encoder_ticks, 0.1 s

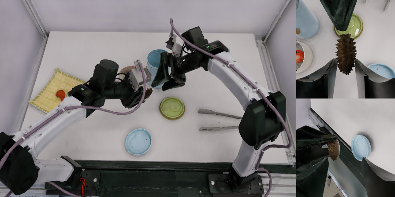R joints 27 103 95 -51 -42 26, 300 -14 222, 4 76 -65, 24 -64 -73, 54. L joints -34 72 55 -17 28 19, 265 47 205, 36 -79 -50, -92 -40 -3, 28. Camera -175 13 945, 50 2 -87, 2 -100 0
2353,3223,3124,1464,1575,2342,54,1665,2869,2677,1854,2368,2263,28

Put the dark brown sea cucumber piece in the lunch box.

2373,3198,3079,1522,1555,2368,53,1659,2873,2650,1899,2369,2254,21
